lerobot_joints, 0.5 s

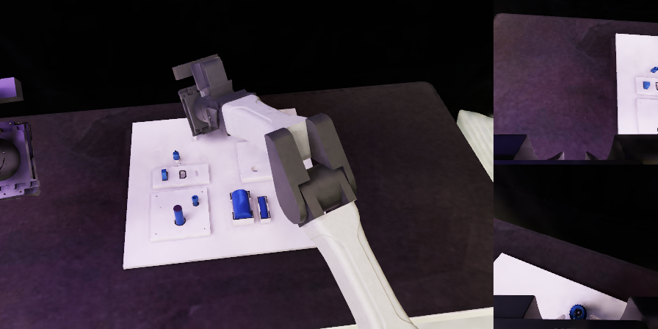R joints 16 152 129 -12 0 0, 651 -66 24, 79 22 -58, 27 -96 0, 29. L joints -4 87 78 -41 -3 -3, 378 227 192, 64 0 -77, 0 -100 0, 25. Camera -128 -10 731, 67 -14 -73, -21 -98 -1
{"right_j1.pos": 15.7, "right_j2.pos": 152.4, "right_j3.pos": 128.7, "right_j4.pos": -11.5, "right_j5.pos": 0.1, "right_j6.pos": -0.2, "right_grip.pos": 40, "left_j1.pos": -4.2, "left_j2.pos": 86.8, "left_j3.pos": 77.9, "left_j4.pos": -41.5, "left_j5.pos": -2.8, "left_j6.pos": -3.1, "left_grip.pos": 34}

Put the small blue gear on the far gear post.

{"right_j1.pos": 11.0, "right_j2.pos": 138.9, "right_j3.pos": 117.8, "right_j4.pos": -16.4, "right_j5.pos": 0.1, "right_j6.pos": 0.3, "right_grip.pos": 40, "left_j1.pos": -4.2, "left_j2.pos": 86.8, "left_j3.pos": 77.9, "left_j4.pos": -41.5, "left_j5.pos": -2.8, "left_j6.pos": -3.1, "left_grip.pos": 34}
